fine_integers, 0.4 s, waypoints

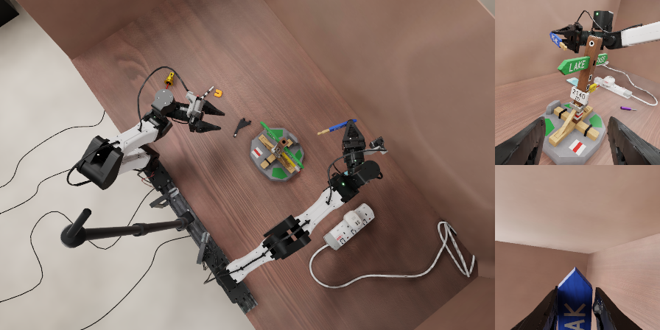R 635 -80 230, 53 84 -9, 10 -16 -98, 25. L 293 183 227, 65 -76 -2, -74 -65 17, 49. Camera 181 -132 1406, 8 12 -99, 81 -58 0
63546,-8027,23028,-16568,3280,-5511,2491,29329,18337,22694,17484,-6298,15851,4936

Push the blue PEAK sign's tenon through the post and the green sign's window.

60085,-1947,23301,-15781,1935,-2781,1374,29330,18329,22709,17480,-6292,15846,4992
